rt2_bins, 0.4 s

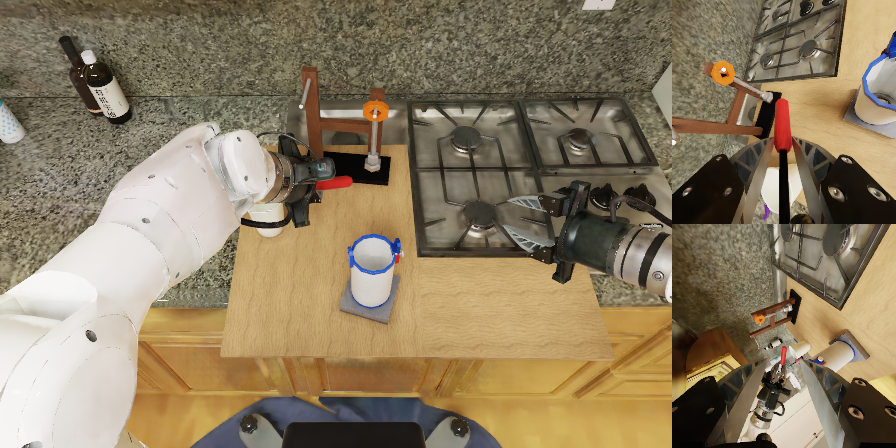R 415 -235 295, 65 64 -41, -53 0 -85, 43. L 520 66 235, 53 -33 -78, -85 -20 -50, 21. Camera -3 -2 877, 57 4 -82, 3 -100 -3

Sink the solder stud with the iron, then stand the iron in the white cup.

0 121 143 138 136 120 136 125 116 97 135 117 97 94 255
